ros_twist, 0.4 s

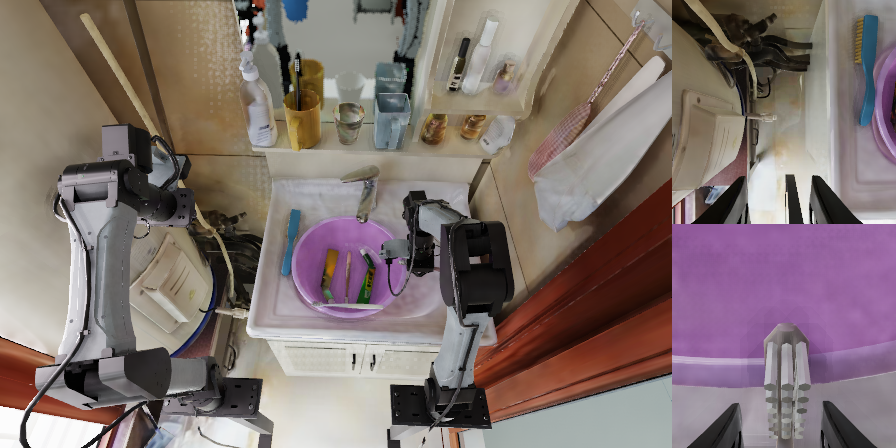R 339 -237 19, -1 -13 -99, 100 -6 0, 39. L 280 287 318, 46 1 -89, 1 -100 0, 32. Camera -121 -35 873, 57 3 -82, 4 -100 -1

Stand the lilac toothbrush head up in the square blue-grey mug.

right_twist: {linear: {x: 0.000, y: 0.000, z: 0.002}, angular: {x: 0.00, y: 0.00, z: 0.00}}
right_gripper: {position: 0.038}
left_twist: {linear: {x: 0.000, y: 0.000, z: 0.000}, angular: {x: 0.00, y: 0.00, z: 0.00}}
left_gripper: {position: 0.032}
